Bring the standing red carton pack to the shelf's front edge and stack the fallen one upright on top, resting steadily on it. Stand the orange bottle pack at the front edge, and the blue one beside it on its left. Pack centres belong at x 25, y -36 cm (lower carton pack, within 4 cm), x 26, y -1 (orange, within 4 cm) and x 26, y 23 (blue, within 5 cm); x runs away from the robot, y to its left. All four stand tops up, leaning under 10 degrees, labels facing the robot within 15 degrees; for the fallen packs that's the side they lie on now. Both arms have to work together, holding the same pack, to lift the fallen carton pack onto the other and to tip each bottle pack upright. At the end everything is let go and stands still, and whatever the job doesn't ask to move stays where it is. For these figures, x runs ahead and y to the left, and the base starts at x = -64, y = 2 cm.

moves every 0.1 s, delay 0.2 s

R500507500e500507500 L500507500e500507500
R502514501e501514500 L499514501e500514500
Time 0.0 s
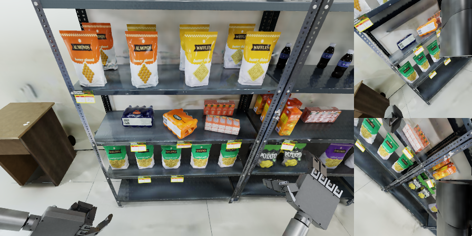C537 R612655351491573568401497489162e609626250 L396677334473529592596504527168e384630249 E500537

R502518501e501518500 L499518501e500518500
R502518500e501518500 L500518501e500518500
R502518500e501518500 L500518501e500518501
R501518501e500518500 L499518501e500518501
R502518501e500518500 L499517501e500518501
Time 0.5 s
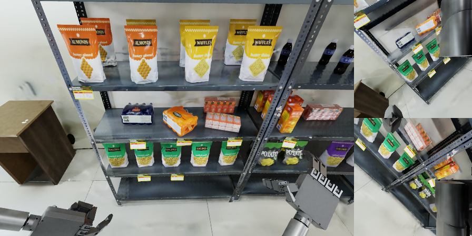C537 R613655351490573568401497488162e611626250 L397678331472529591596504528168e386630246 E500537

R502518501e501518500 L499517501e500518500
R502518500e501518500 L500518501e500518500
R501512500e501512500 L500512501e500512500
R502506501e501506500 L499506500e500506500
R502503501e501504500 L499503500e500504500
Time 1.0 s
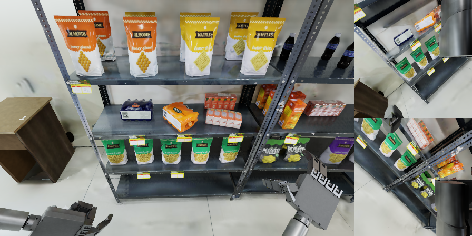C537 R612653353490573568401497489162e610623252 L396675334472529591596504528168e384627249 E500537

R502503501e502505500 L500503501e500505501
R502503500e503506500 L500503501e500506501
R502504500e502505500 L499503501e500505501
R502503501e501503500 L499503501e500503500
R502503501e501504500 L499503501e499504500
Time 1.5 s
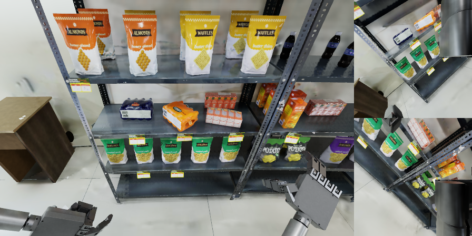C537 R612658348490573568401497488162e610628247 L396680328472529591596504528168e385632243 E500537

R502503500e502505499 L500503501e499505500
R502503500e503506499 L500503501e500506501
R502504501e502505500 L499503501e500505500
R502503501e501504500 L499502500e500504500
R501503501e502505500 L500503500e500505500
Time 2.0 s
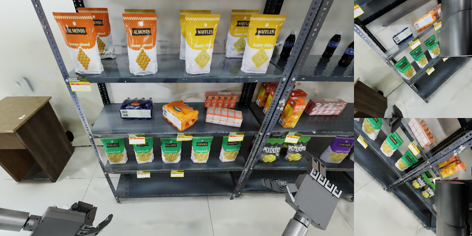C537 R612658348490573568401497488162e610628247 L396680328472530591596504528168e385632243 E500537

R501503501e503506499 L500503501e500506501
R501503500e502505500 L499504501e500505501
R502503500e502504500 L499503501e500504500
R502503501e502505500 L499503501e499504500
R502503501e503506499 L500502501e499505500
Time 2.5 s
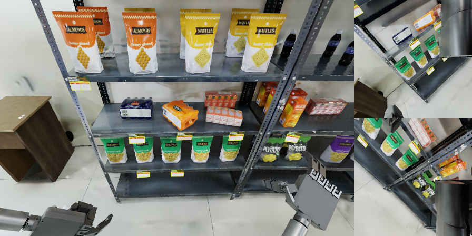C537 R613656350490573568401497489162e611626249 L398678332473529592596504527168e386630247 E500537

R502503501e501505500 L500503501e500505500
R502502500e501503500 Le501503500
R502501500e502503500 Le500503500
R502501501e502503500 Le500503500
R502501501e502503500 Le500503500
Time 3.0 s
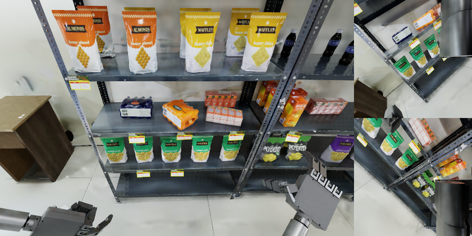C537 R614656350491573568401497489162e611626249 L398678332472530591596504528168e386629247 E500538

R502501500e502503500 Le500503500
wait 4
E500563
E500563
E500526
hold
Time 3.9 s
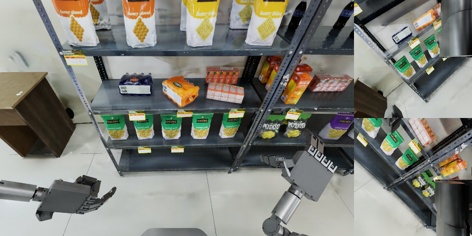C544 R613653350491573568401497490162e609623249 L397675333473530592596504527168e384627248 E500545

hold
R498499500 L502499496502499502494
R496497500501500498500 L504498493504497505494
R492495499501499497500 L509497488506495508495
R489494497501499496500 L512494484509494511500
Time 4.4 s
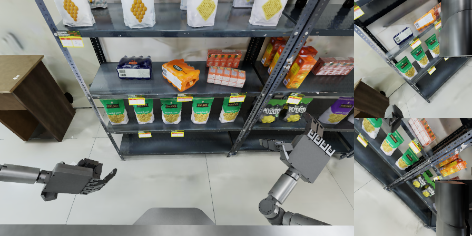C549 R613652350491573568401497490162e609622249 L397673333471526592596506529165e386626244 E500550

R486491496502498495492 L515492479512492513500
R483489496502498494492 L519491476514490514500
R484490496502498493493 L520491476513491512500
R485491496502497493500 L519492478512492510500
R487491495502497494495 L517493481511493508494
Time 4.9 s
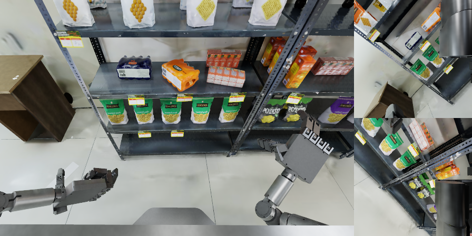C549 R606646348496571570401507487155e608622249 L404669324454498589587519545162e403624220 E500550

R488491495503498494500 L518494483510494505494
R488492494502498494495 L517494485509494504500
R488493494502497493500 L518495485509494503500
R488492493503497493494 L519494487509495502500e494484478
R489492492502497492500 L520495488509496501500e485491483
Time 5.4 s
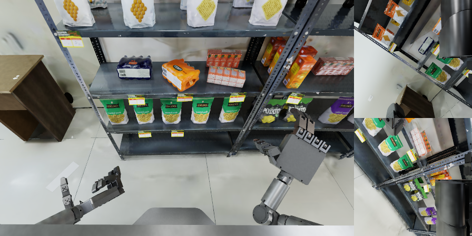C549 R599641346501569573403519483147e607622249 L412663316446472579578519560157e416611199 E500550

R488492491502496491494 L521493491510497499494
R488491489503496490495 L524493491509497496494
R486490484504494487489 L531491496509498489493
R484488479505492483491 L537488501509498484495
R488489477505492483490 L537488508505500479495e472518521
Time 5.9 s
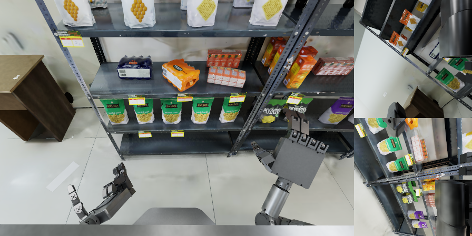C549 R592636340508564576410537478134e610621248 L423659311437462568572504569151e408607193 E500550

R491491478505492484493 L535490513501501474500
R494494480504492485492 L529492516498500473495
R496496481504493487494 L525492518496500473500
R498497483504494488493 L521494520495500473500
R499498484503494489495 L519495521494500474500
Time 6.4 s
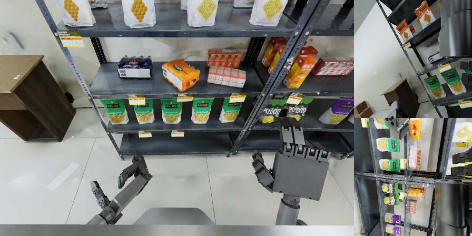C549 R586631329514554583429564471118e620620246 L440654316424491565564472571143e396616204 E500550

R500499484503494490495 L517495521493500475500e507508516
R500499485503495491500 L515496521491499474495
R501499486503495491495 L514497522490498474494
R501500486503495491500 L512497523491499476500
R502500487502495492495 L512498522490499475500
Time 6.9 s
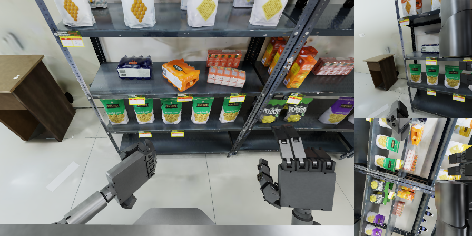C549 R586630321515546588446578468109e629617245 L450653326431538562545456578139e396621214 E500550

R502500487502495492500 L511499522489498475500
R503500487503495492495 L511498523489498476500
R503501487503495492500 L511498523489498476500
R503501488502496493500 L510499523489498477495
R503501489502496494500 L509500522488498478495
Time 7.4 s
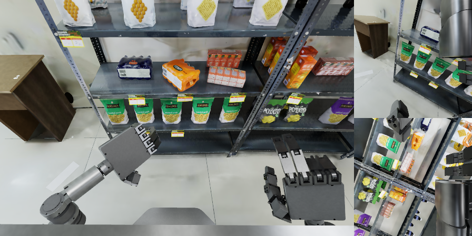C549 R587630313513540591461586468101e636613244 L457652337457577547522458588137e400624226 E500550

R503501490502497494495 L508499520489498481500
R503501491502497494495 L507499518490498483500
R502501493501497496500 L506500514492499485500
R502501494501498497500 L504500512493499488500
R501501495501499497500 L503500510494499491500
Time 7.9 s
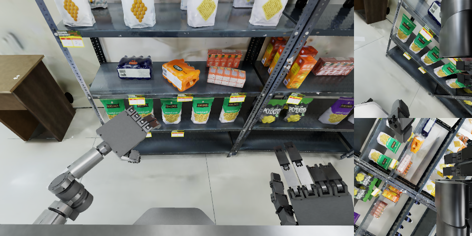C549 R588630308511535593473591469096e640610243 L461651347488595528505473596133e403624238 E500550

R501501497501499498500 L502500508496499493500
L502501504498500496500
hold
hold
hold
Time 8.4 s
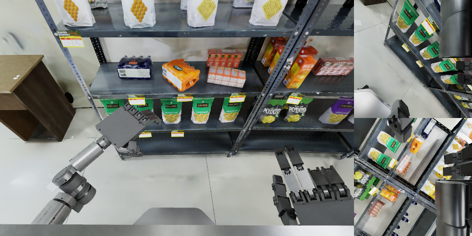C549 R589630306510534594477592469096e642609243 L463651351500598520501480598133e405624244 E500550

hold
B504497500
B508494500
B512491500
B515488500
B516487500
B516487500
B516487500
B516487500
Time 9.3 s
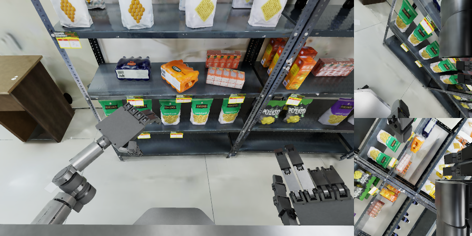C549 R588630306510534594477592469096e642610243 L462652350500598520500480598133e405624242 E500550

B516487499
B516487499
B516487499
B516487500
B516487500
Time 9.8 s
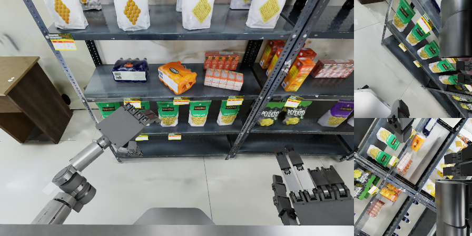C550 R588630306510534594477592469096e642610243 L462652350500598520500480598133e405624242 E500550

B517487499
B517487499
B517487499
B516487500
B516487500
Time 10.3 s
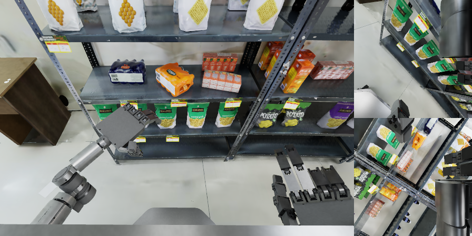C549 R590629308510534594477592469096e644609245 L465651353500598520501480598133e407623245 E500550

B516487499
B516487499
B516486499
B516486499
B516487500
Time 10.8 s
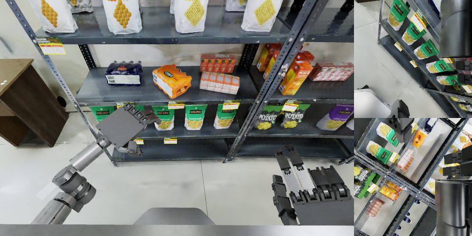C549 R591630310509534594477592469096e645610248 L465652353500598520500480598133e408624245 E500550

B517487500
B517487499
B517487499
B516487500
B516487500
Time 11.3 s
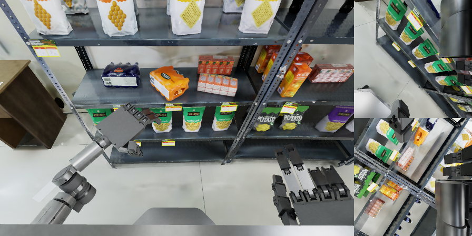C549 R588631308510534594477592469096e641611245 L462653353500598520501480598133e404625245 E500550

B516487499
B516487499
B516487499
B516487499
B516487500
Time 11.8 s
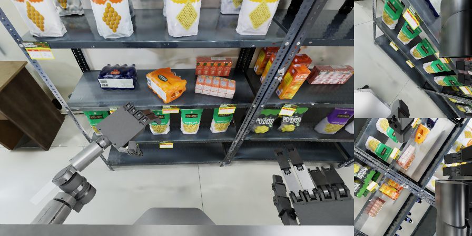C549 R589629307510534594477592469096e643608244 L463650351500598520500480598133e405623243 E500550

B516487500
B517487499
B517487499
B517486500
B516486500
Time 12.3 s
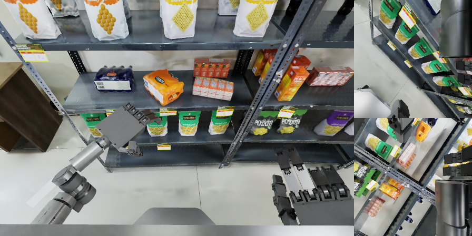C549 R589630306510534594477592469096e643610244 L463652350500598520500480598133e406624242 E500550

B516486499
B516487499
B516487500
B516487499
B516487499
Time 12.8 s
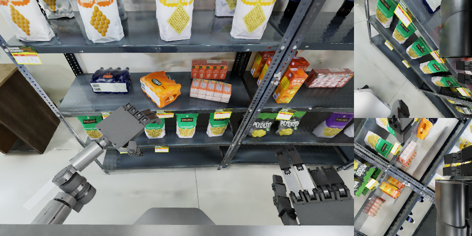C549 R588633308510534594477592469096e642612245 L462654351500598520500480598133e405627244 E500550

B516487499
B516487499
B516487499
B517487500
B517487500
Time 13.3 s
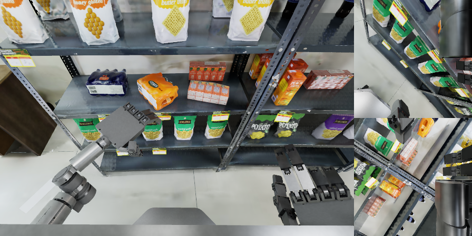C549 R589629305510534594477592469096e643609242 L463651349500598520500480598133e405623241 E500550

B517487499
B516487499
B516487500
B516487500
B516487499
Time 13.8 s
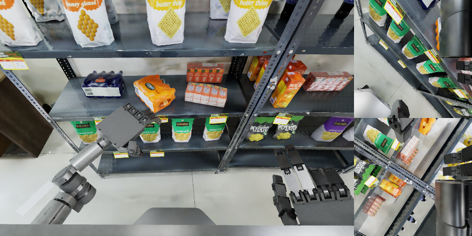C550 R590631307509534594477592469096e644610245 L464652350500598520500480598133e407625242 E500550

B516487499
B516487499
B516487499
B516487500
B517487500
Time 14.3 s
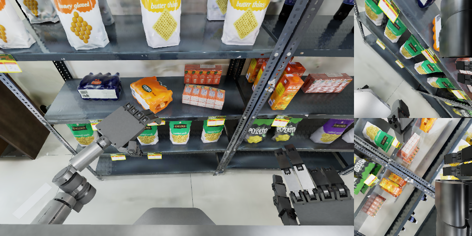C549 R592627311510534594477592469096e645607249 L466649355500598520501480598133e408621248 E500550

B517487499
B517487499
B516486499
B516486499
B516487500
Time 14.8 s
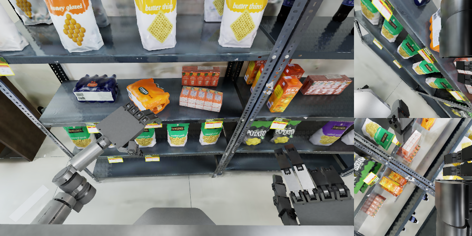C549 R590630308510534594477592469096e644609246 L464651352500598520500480598133e407624244 E500550

B516487500
B517487499
B516487499
B516487500
B516487500
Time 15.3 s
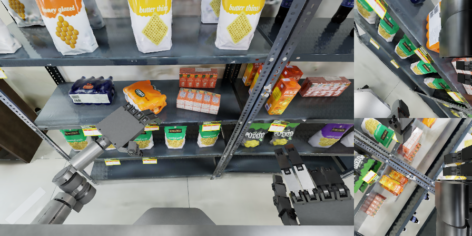C550 R590631307509534594477592469096e644611245 L464653350500598520500480598133e407625242 E500550

B516487499
B517487499
B517487499
B517487499
B516487500
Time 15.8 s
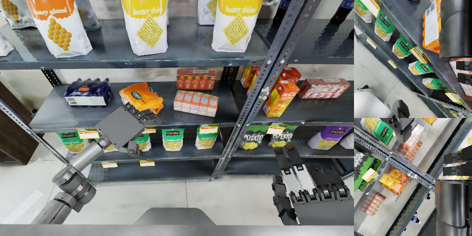C550 R586630307510534594477592469096e640610244 L460652350500598520500480598133e402624243 E500550

B516487500
B516487500
B516487499
B516486499
B516486499
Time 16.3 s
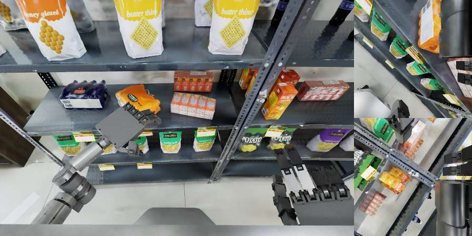C550 R589631310510534594477592469096e643610248 L463652354500598520500480598133e406625246 E500550

B516486499
B517487500
B517487499
B517487499
B516487500
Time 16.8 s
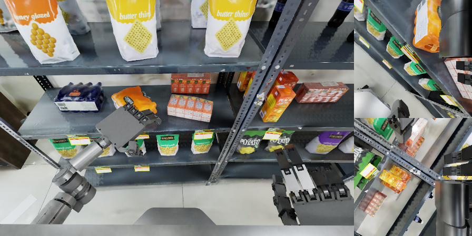C550 R591628304510534594477592469096e645607241 L465649348500598520500480598133e407622240 E500550

B516487500
B516487499
B516487499
B516487499
B516487499
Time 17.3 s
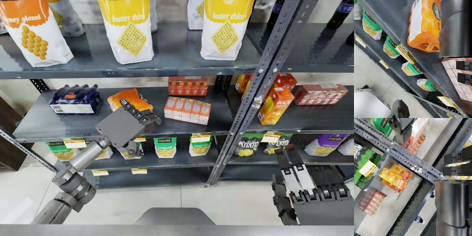C550 R590631304509534594477592469096e644610242 L464652347500598520500480598133e407625239 E500550

B517487500
B517487500
B517487499
B516487499
B516487499
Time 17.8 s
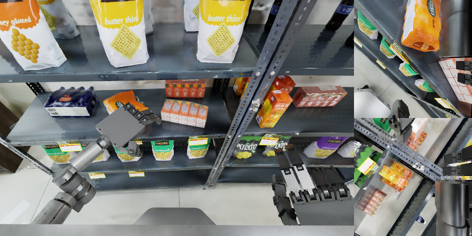C549 R590629304509534594477592469096e644609241 L463651347500598520500480598133e406623239 E500550

B516487499
B516487500
B516487500
B516487499
B516487499
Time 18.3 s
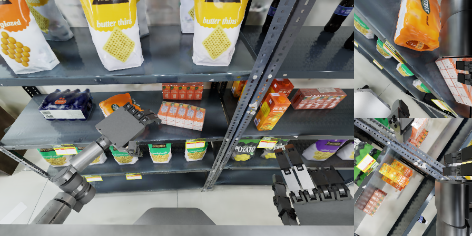C549 R585625307510534594477592469096e639604244 L459646351500598520501480598133e402619243 E500550

B517487500
B517487500
B517487499
B516486499
B516487499
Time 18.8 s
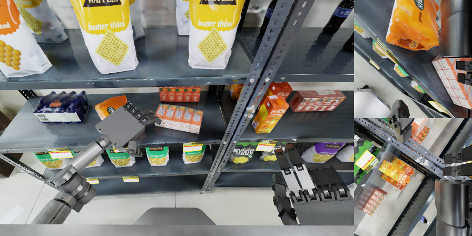C549 R591630308509534594477592469096e645610246 L465652352500598520500480598133e408624243 E500550

B516487499
B516487500
B516487500
B516487500
B516487499
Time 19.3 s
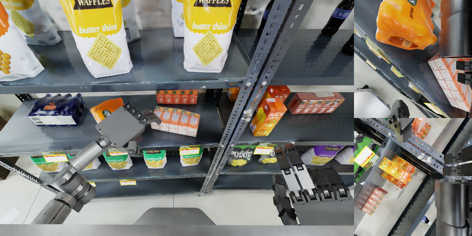C549 R590630308509534594477592469096e644609245 L464651351500598520500480598133e407624243 E500550

B517487499
B517487499
B517487499
B516487499
B516487500
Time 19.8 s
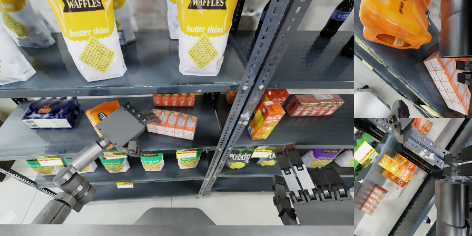C549 R590630307508534594477592469096e645609245 L463651349500598520499480598133e407624241 E500550

B516487500
B516487499
B516486499
B516486500
B516487500
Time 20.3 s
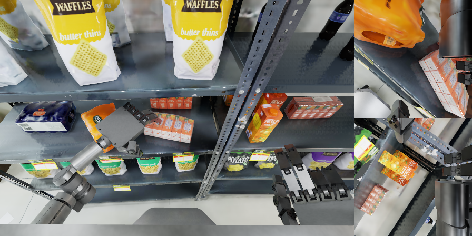C550 R587635308510534594477592469096e640615245 L461657352500598520501480598133e403629245 E500550

B516487499
B517487499
B517487499
B513490499
B509493500
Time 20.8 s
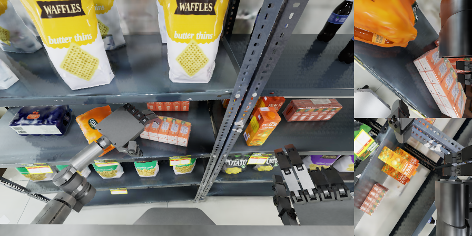C549 R583628304510534594477592469096e636608241 L457650349500598520501480598133e399622241 E500550

B505496500
hold
hold
hold
L506503508499499501500
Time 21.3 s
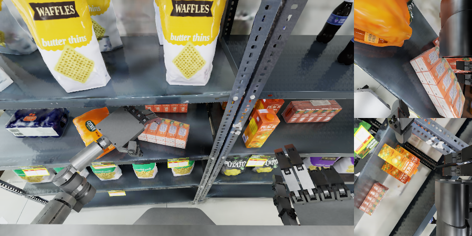C550 R590630305509534594477592469096e644610243 L463652348500598520500480598133e408624240 E500550

L513505517498498502500
L519505524497498502500
L522505528497498502500
L520505526497498502500
L517505522497498502500
L512507518
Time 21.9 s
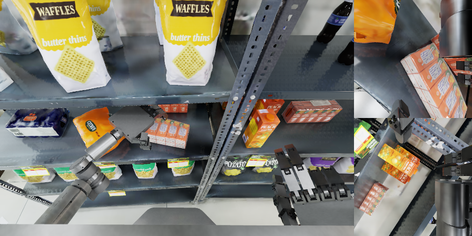C550 R590630305509534594477592469096e644610243 L471655358496599515497485599133e415620250 E500550

L508507516498499500500
L504508514497499500500
L503508512496500501500
L502507507494500501500
L501505504494500501500
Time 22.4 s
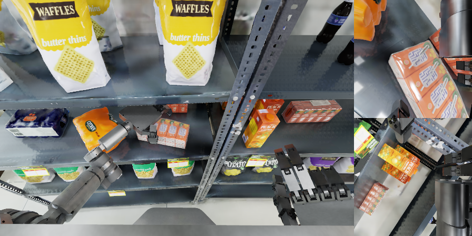C550 R590630305509534594477592469096e644610243 L475659367493599510495490599133e422614260 E500550

L500505502495500502500
L500504502495500502500
L500504501495500501500
L500503501496501501500
L499503501496501501500
